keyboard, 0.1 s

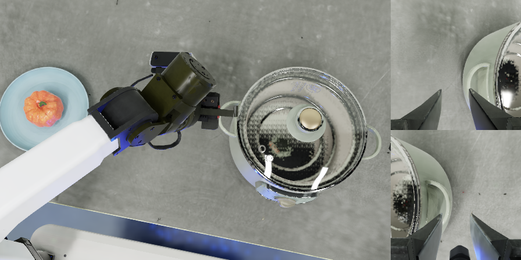R 362 638 121, -26 88 41, 92 35 -16, 29. L 10 629 196, 35 88 33, 93 -31 -17, 28. Camera 791, 0 97 24, 100 0 0

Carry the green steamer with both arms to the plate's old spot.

R> d6 r10 s4 L> a7 r10 s2
